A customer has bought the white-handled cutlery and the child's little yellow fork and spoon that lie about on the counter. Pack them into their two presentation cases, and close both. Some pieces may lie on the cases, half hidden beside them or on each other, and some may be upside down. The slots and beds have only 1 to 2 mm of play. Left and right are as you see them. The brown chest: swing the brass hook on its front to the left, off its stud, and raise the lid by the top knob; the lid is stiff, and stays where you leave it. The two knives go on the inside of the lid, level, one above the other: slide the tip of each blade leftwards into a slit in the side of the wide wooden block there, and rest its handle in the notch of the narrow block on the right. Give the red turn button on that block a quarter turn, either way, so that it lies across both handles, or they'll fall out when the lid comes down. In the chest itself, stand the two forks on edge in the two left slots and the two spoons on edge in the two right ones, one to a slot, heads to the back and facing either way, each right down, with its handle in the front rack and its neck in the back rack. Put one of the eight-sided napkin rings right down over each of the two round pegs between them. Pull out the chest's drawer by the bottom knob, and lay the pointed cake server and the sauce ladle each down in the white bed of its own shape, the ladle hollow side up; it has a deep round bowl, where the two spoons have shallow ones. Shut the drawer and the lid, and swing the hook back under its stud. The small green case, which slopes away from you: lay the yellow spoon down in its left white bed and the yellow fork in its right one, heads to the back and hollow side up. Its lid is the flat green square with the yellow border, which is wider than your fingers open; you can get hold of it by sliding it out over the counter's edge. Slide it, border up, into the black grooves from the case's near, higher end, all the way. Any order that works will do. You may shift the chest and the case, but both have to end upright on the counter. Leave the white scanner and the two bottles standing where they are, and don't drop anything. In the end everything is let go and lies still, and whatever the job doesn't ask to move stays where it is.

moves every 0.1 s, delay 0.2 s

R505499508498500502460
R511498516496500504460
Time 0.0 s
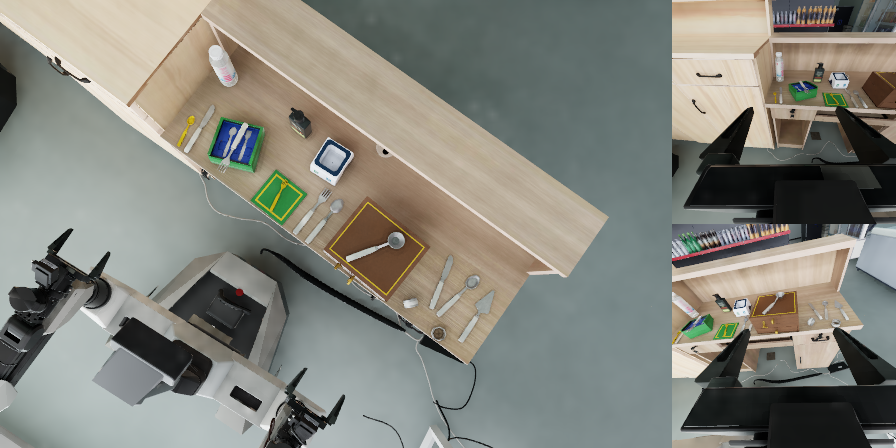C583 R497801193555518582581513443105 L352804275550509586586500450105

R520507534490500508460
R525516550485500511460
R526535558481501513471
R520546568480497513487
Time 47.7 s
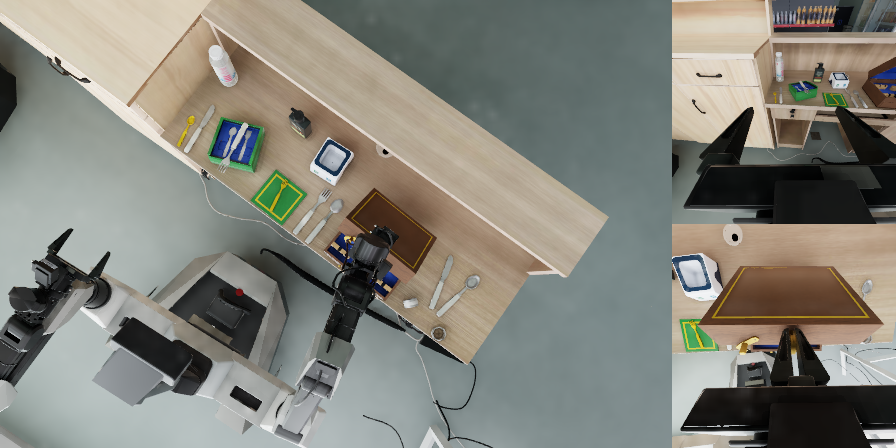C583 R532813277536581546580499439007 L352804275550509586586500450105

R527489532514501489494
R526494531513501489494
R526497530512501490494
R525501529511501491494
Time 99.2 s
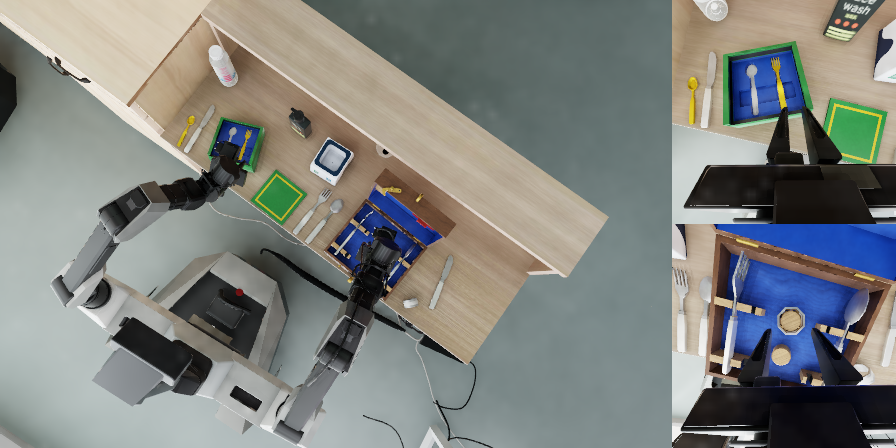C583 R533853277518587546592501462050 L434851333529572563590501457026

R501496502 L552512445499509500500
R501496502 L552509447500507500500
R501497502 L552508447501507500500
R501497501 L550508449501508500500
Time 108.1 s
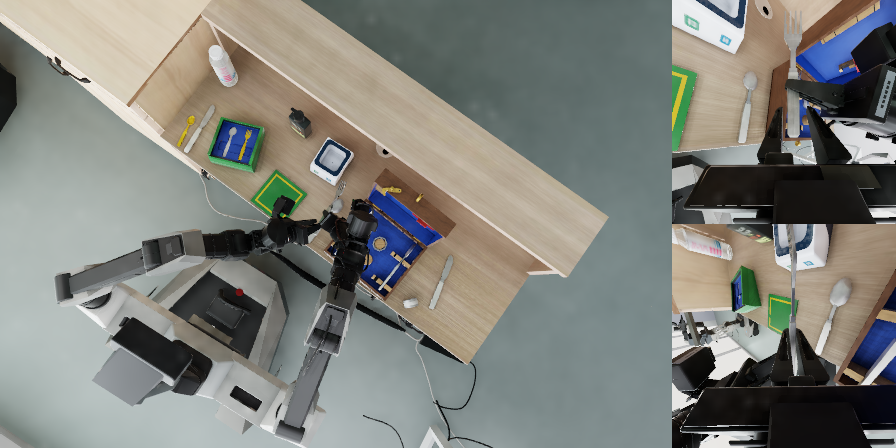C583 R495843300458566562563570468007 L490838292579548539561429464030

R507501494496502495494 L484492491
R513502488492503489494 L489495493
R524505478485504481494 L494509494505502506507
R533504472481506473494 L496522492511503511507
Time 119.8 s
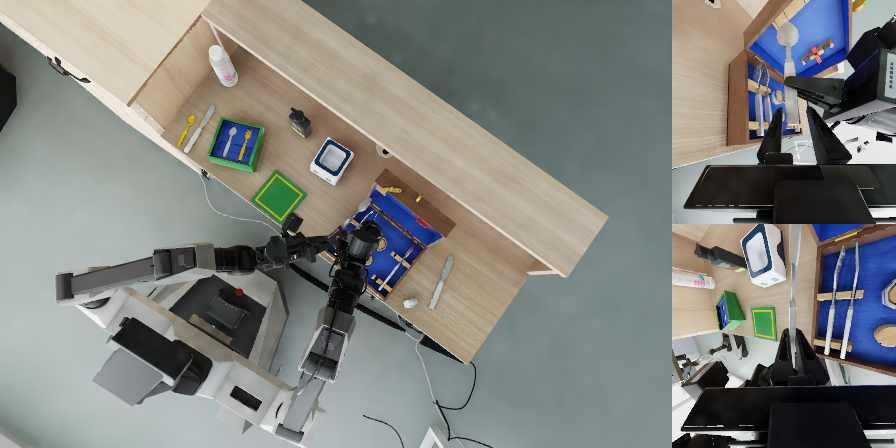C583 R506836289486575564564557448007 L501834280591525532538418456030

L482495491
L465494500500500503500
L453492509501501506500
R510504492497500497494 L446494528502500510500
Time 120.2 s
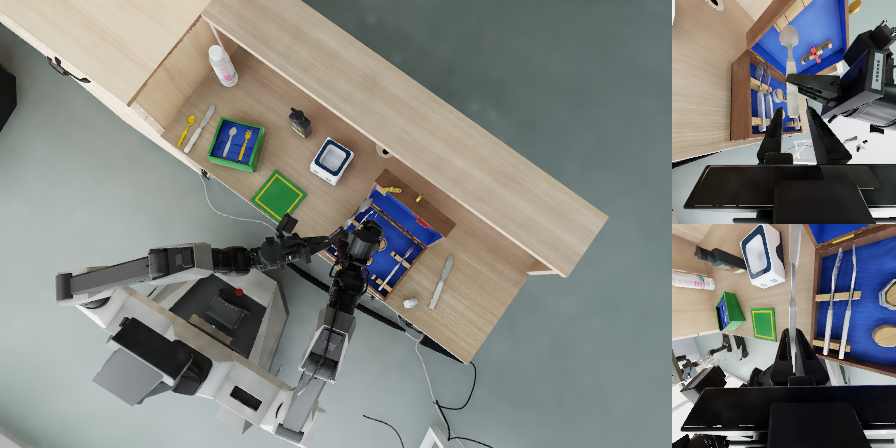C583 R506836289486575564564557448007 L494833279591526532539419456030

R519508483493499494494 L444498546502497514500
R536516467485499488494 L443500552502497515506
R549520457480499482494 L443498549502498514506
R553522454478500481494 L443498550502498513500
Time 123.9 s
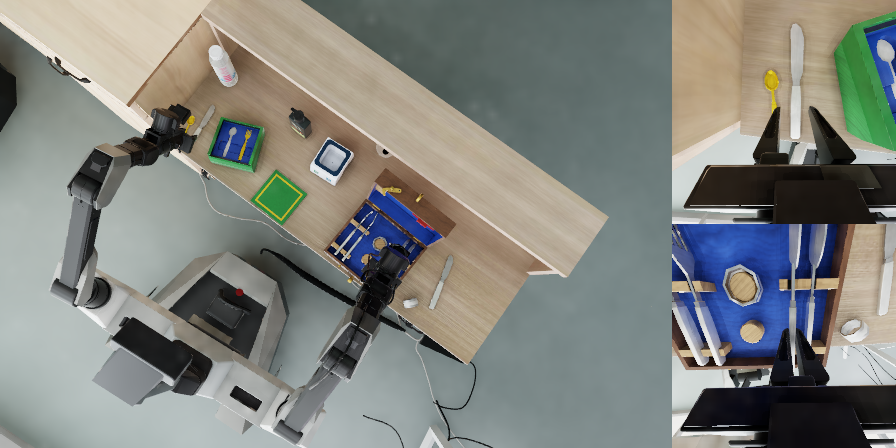C583 R537856261520595525579499438007 L391868361523586547588502453035

R499504500 L505514501
R499504501 L505512502
R499504501 L506510502
R499504501 L505505501
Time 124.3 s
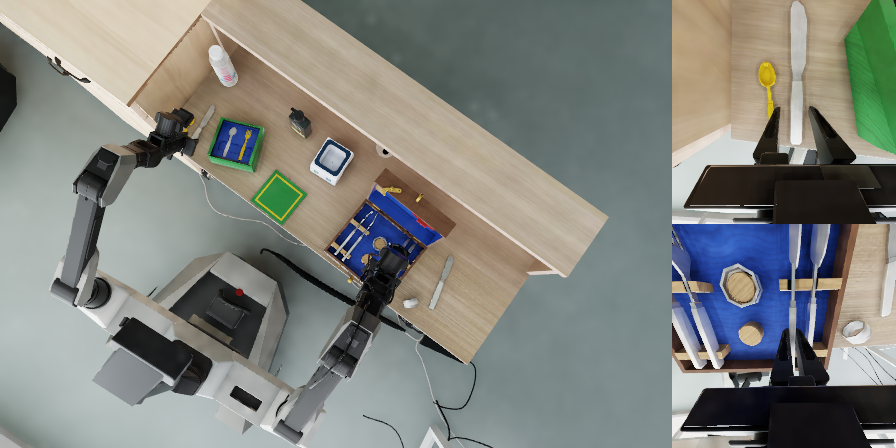C583 R537858261520595525579499438007 L391874361522586546588502453035

R499505500 L504502500
R499507500 L503502498499501500464
R499508499 L503502498499501500464
R500505500 L503502498500501500479
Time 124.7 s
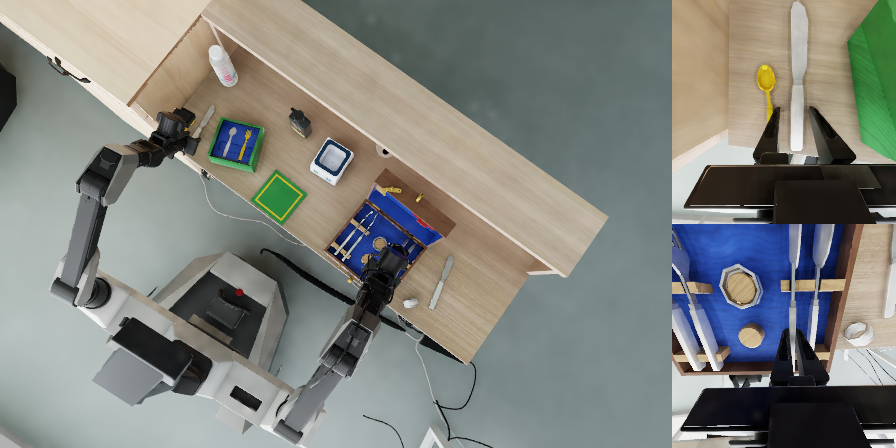C583 R537859262520595525579500439007 L392874362523586546588502453021

R500502500 L503502498500501500485
L503501498500501500485
R499502500 L502501499499501500485
hold
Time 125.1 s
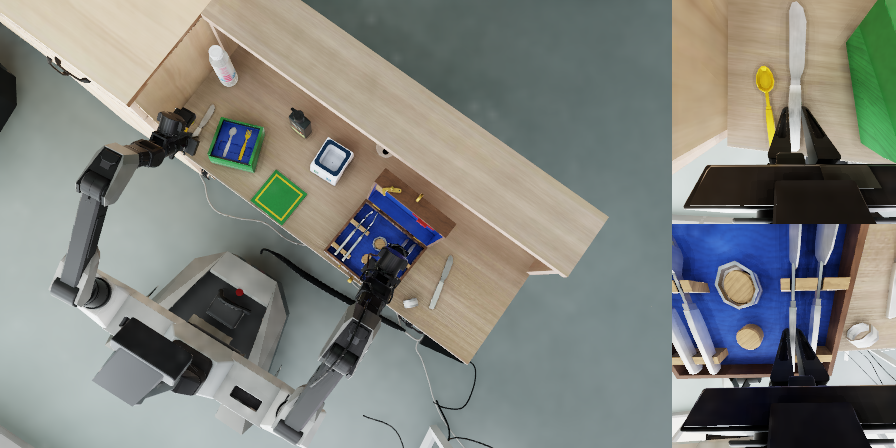C583 R537860262520595525579500439007 L392874362523586546588502452016

hold
L500491499
L500481499
L500478500
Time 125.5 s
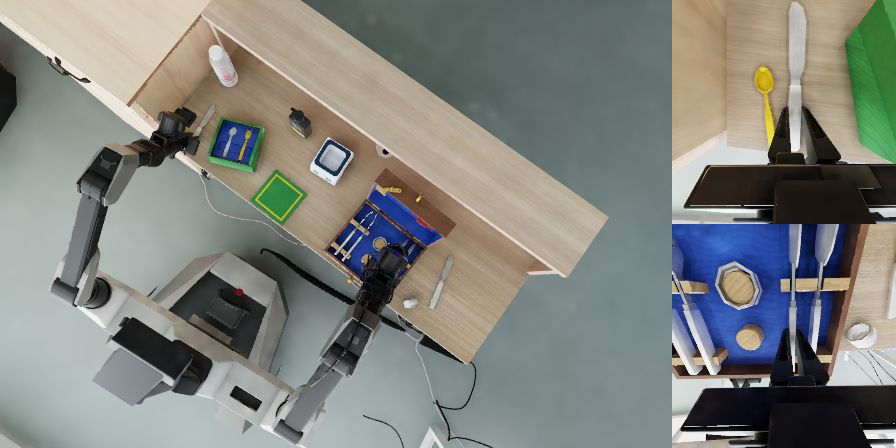C583 R537860262520595525579500439007 L392874362523586546588502452016

L502477504
L501485503
L501492502
L501494502
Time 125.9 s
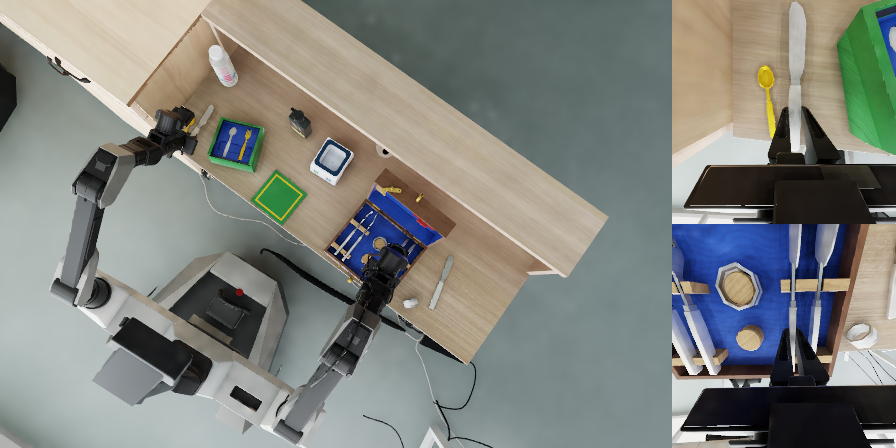C583 R537860262520595525579500439007 L392869361522587544588502452016

L501494503
L501494503
L501495502
L501496502
L500498501
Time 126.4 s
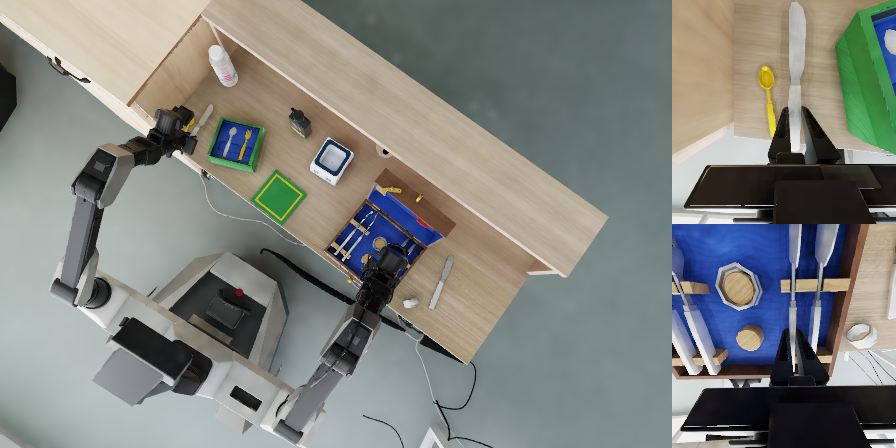C583 R537860262520595525579500439007 L392869361523587544588502452016

L500499501
hold
R500501500500500501514 L506491495499499495490
R500501500500500501512 L512483490497499490490
R501499500500500500508 L524466478494498482490
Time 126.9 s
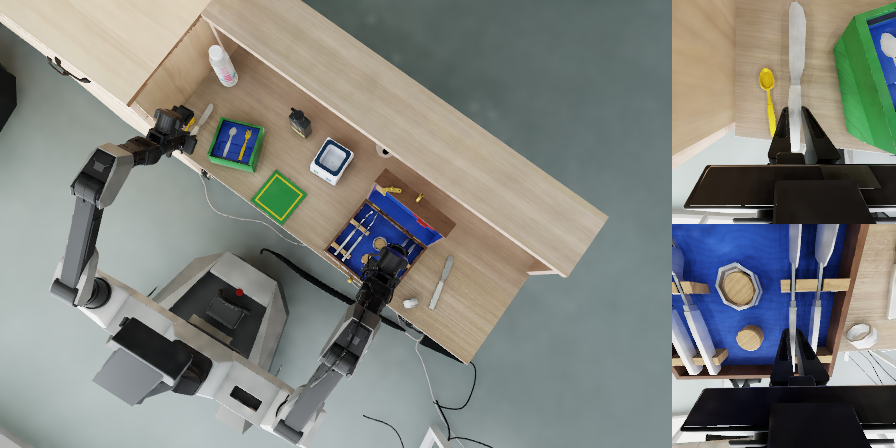C583 R537861262520595525579500439008 L393868361524586544588500452016

R502494503 L533455468492498475490
R502494503 L537446462492498473490
R502496502 L536445462491497473490
R501487500 L540449461489499472490
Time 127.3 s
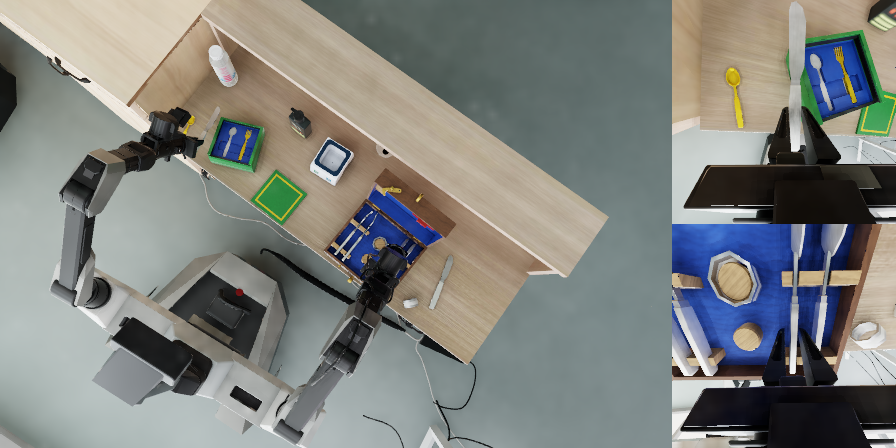C583 R536862261518595524579500439017 L406851350551578537584465458016

R500479500 L544453461487500472490
R500476502 L553466462483503474490
R500479503 L561476464481507474490
R498478503502500500500 L567491469479511476490
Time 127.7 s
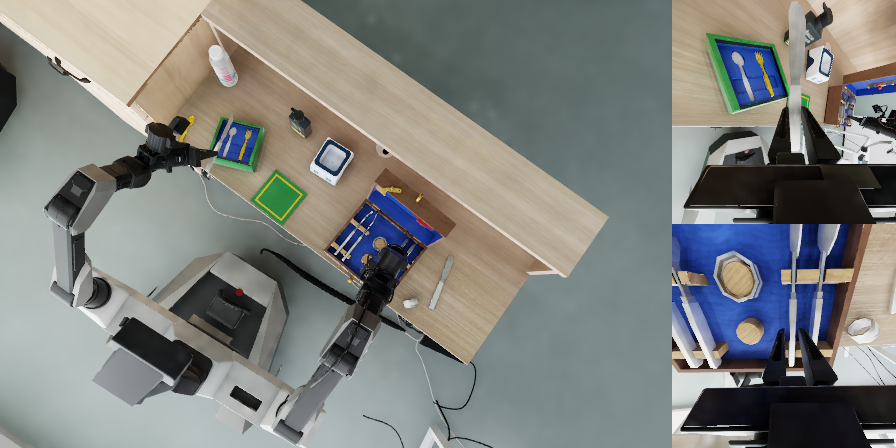C583 R536859261518596523579500439017 L421833337576559527565431468015

R496475503503501500500 L569503473478513478490
R478476522517508503516 L568512478478513481490
R459479540530514506516 L567516479479514483490
R445482546534513511508 L556515484483512486490
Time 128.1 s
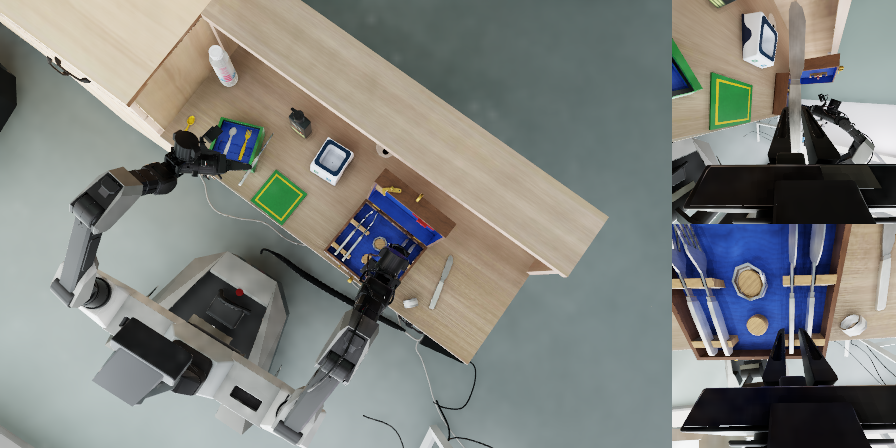C583 R534850264519593532574508433024 L451828324596529497529405491015

R442483547535511515500 L545513487487510489490
R443485546534508520500 L529509492491506493490
R441489545532505523500 L519504495495504494490
R442491545529502526500 L509502498498502497490
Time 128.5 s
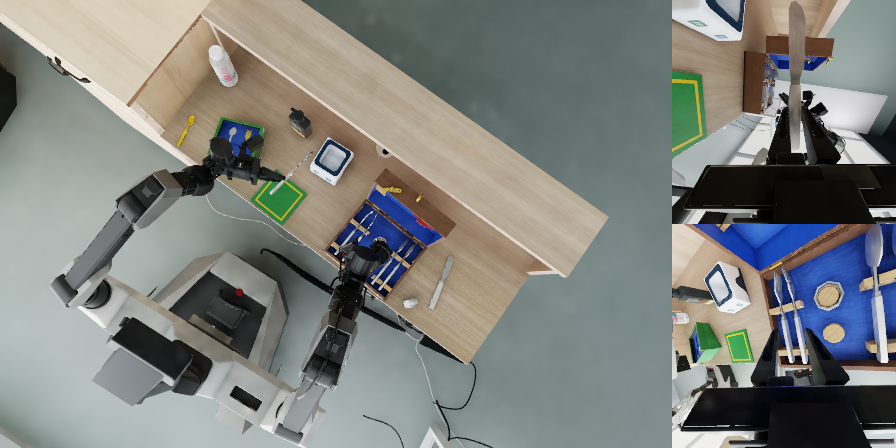C583 R513842284510569572552558437032 L470833319597511479513401509015

R440496544527498529500 L503502500
R445498542523495528500
R448500539520493526500
R458501533515492522500
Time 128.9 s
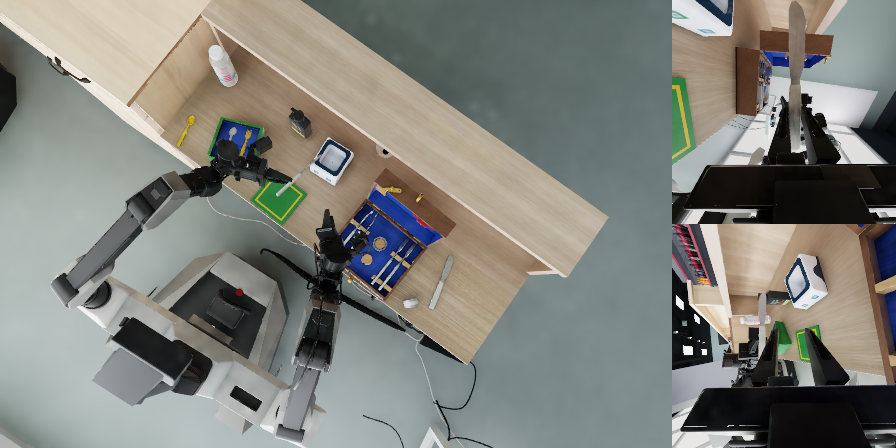C583 R492834302490533594518593469032 L472833319597508477510401510015

R464504527512491518500
R476505518507494512500
R484506512504496507500
R491505506501497503500
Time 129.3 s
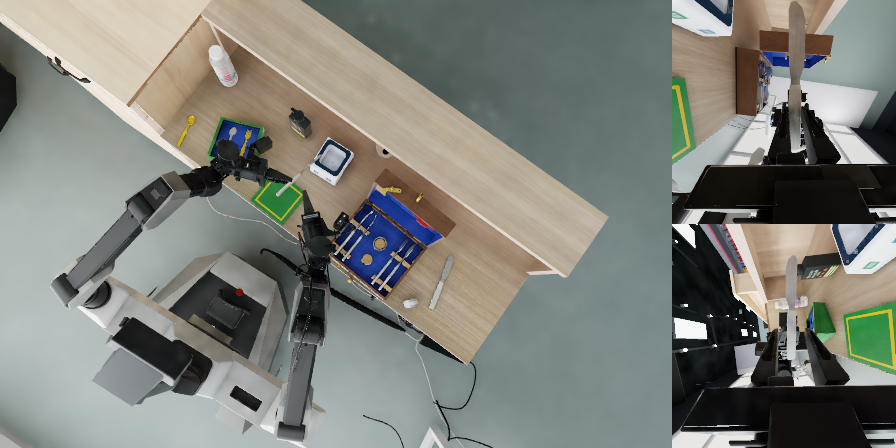C583 R479832313475510596494599488032 L472833319597508477510401510015

R496503502
hold
hold
hold
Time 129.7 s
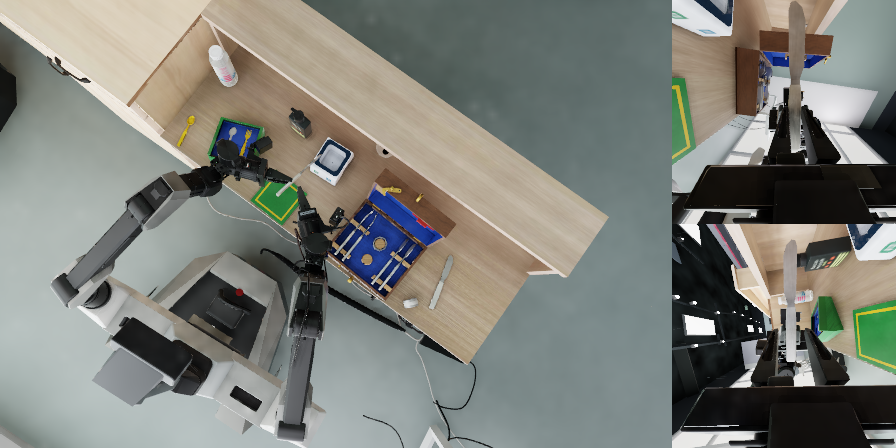C583 R477832314473508596492599489032 L472833319597508477510401510015

hold
R499503509
R500504517499500501500
R498505521
R497505521
R497504517
R498504512
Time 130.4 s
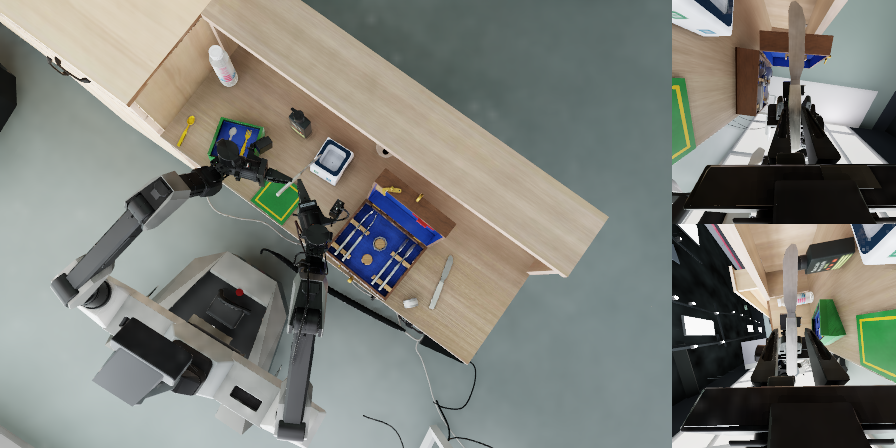C583 R476833321472509596491599488032 L472833319597508477510401510015

R499503506
R499502503
hold
hold
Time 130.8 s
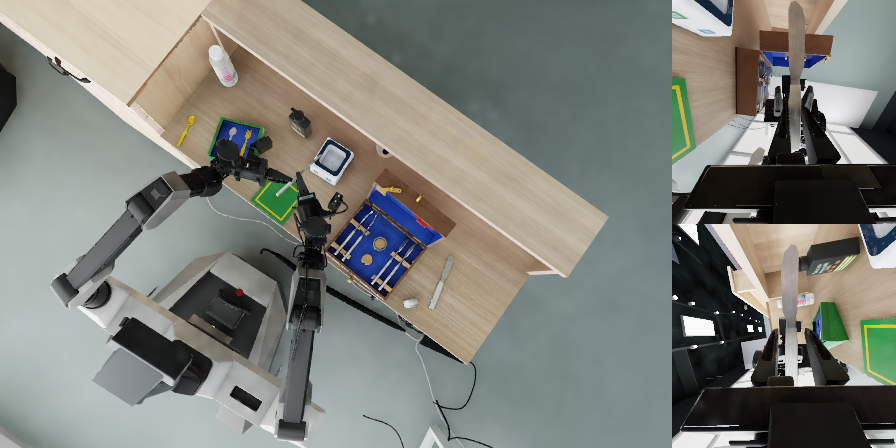C583 R475834324472509596491599488032 L472833319597508477510401510015

R501500500500500500467
R501500500500500500467
R501500500500501500482
R501501500500500500486
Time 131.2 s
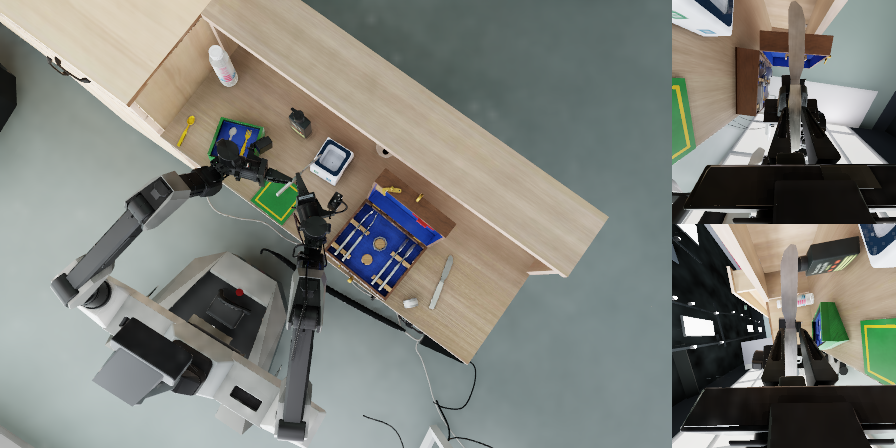C583 R475834325472509596491599488014 L472833319597508477511401511015

R500500500500500500486
R500501500500500500486
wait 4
L500500500500500500516
L500500500500500500516
L500500500500500500512
hold
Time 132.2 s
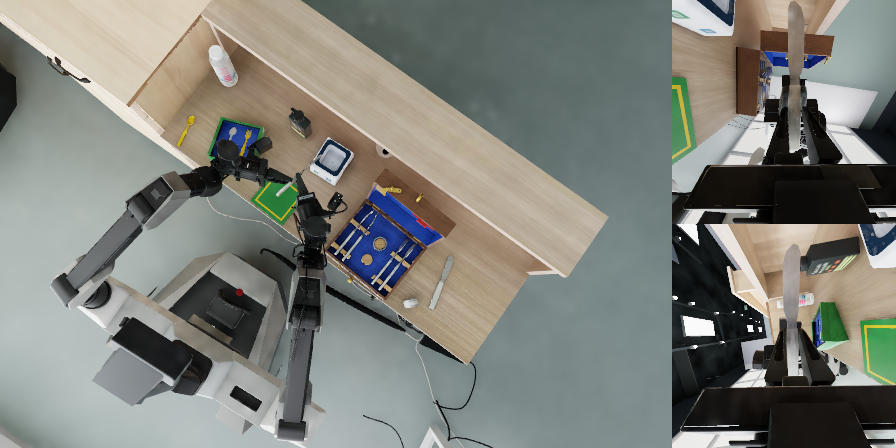C583 R475835325472509596491599488014 L472833319597508477511401511023

R500497500
R501498500
hold
L491498504
L481496508
L464500517504494501500
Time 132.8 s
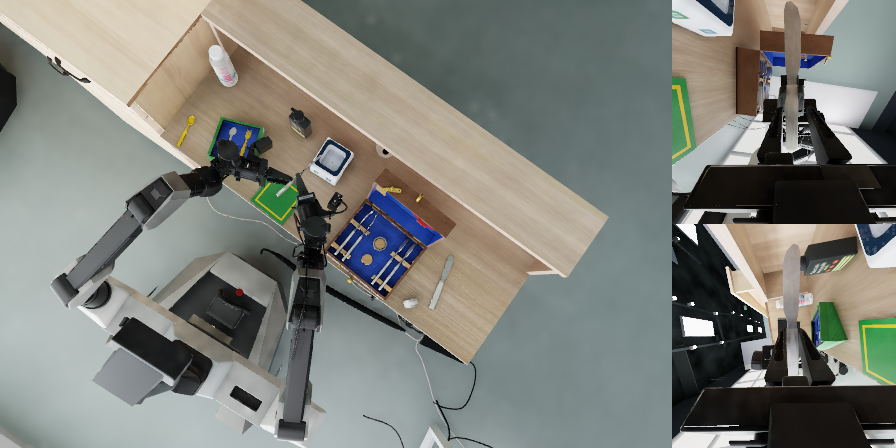C583 R475835325472509596491599488014 L472833318597508476510401511030

L451506525509489502500
R509498495503501490490 L442514531516482507500
R519497491506502480490 L439520533522477512500
R533500484508503466490 L437521532523478516500
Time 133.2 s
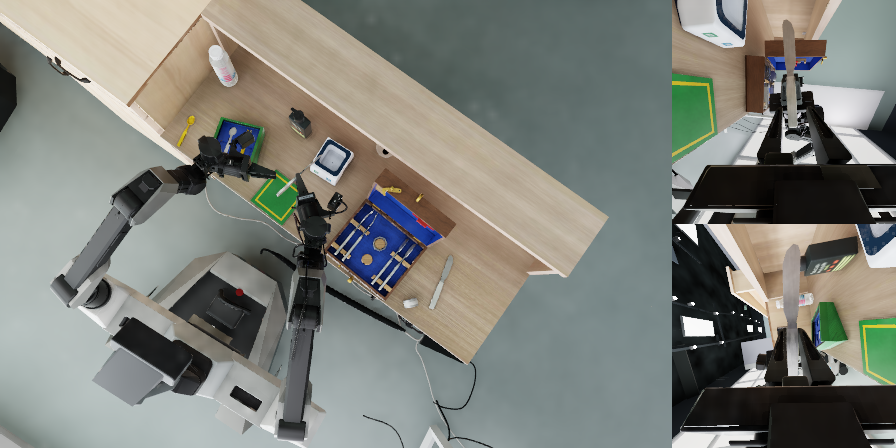C583 R475835324472509596497599490014 L455834326599513491513401496030

R544496479512504453490 L437522532523480519500
R549496476511504449490 L437522532522482522500
R549498475509504448490 L437522531521483525500
R549498475508505448490 L437521531519486528500
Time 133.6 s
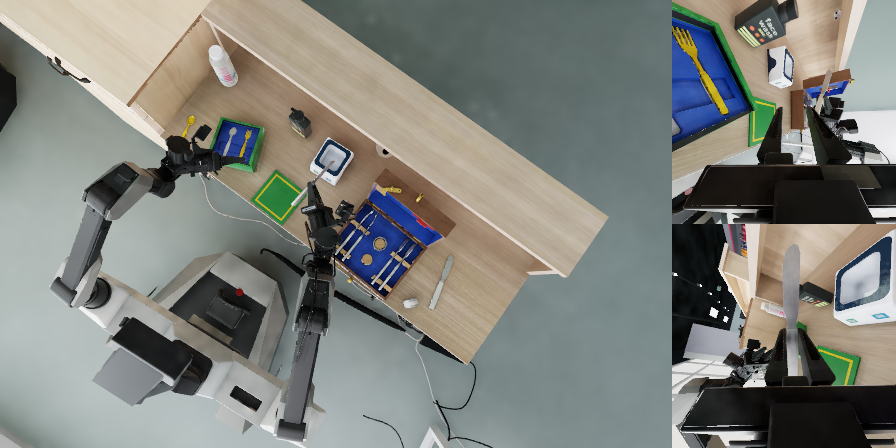C583 R489836317481508598558582505014 L431843339589535528543415469030

R549499474507505448490 L437522530518489530500
R548500474505504448490 L437520532516491532500
R549500474504504448490 L438521531513492534500
R550499474502505448490 L443519529510495533500
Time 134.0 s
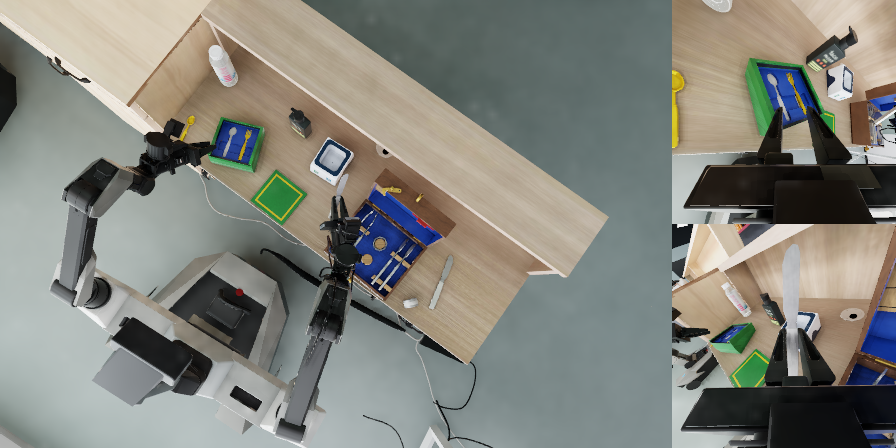C583 R507836308491507599599514508014 L406852351562558554579454459030

R550500473501506447490 L448517526507497531500
R548498474500505446490 L461519520504497522500
R548499474498504446490 L474522513501498514500
R547501474496505448490 L486522505499499508500
